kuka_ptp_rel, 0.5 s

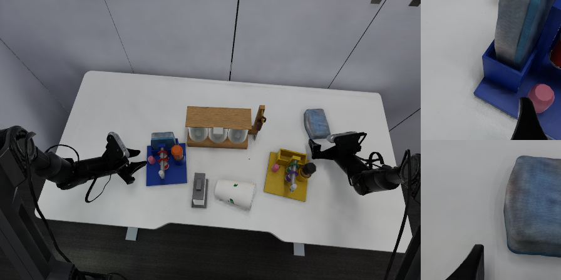R joints -14 148 -65 -33 -49 6, 498 -338 49, 81 22 -54, 27 -96 1, 100. L joints 23 131 -44 75 -50 -7, 359 274 83, 49 -59 -64, -76 -65 1, 35. Camera 83 24 858, 42 4 -91, 9 -100 0

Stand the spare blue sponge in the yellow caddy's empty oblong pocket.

R: PTP_REL {A1 -0.15, A2 2.25, A3 -0.84, A4 -0.43, A5 -1.35, A6 0.32}
L: GRIP(35.8)
